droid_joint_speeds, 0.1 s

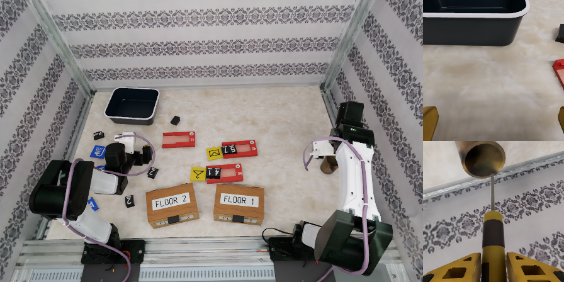R joints -18 69 63 -54 23 -109, 252 -460 200, 31 -53 -79, 93 0 36, 17. L joints -5 93 21 46 -1 0, 380 281 57, 90 -4 -44, -5 -100 -1, 93. Camera -167 -41 893, 56 2 -83, -1 -100 -3

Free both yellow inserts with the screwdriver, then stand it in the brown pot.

[-0.02, 0.00, -0.06, 0.05, 0.00, -0.01, 0.98, 0.00, 0.00, 0.00, 0.00, 0.00, 0.00, 0.00]
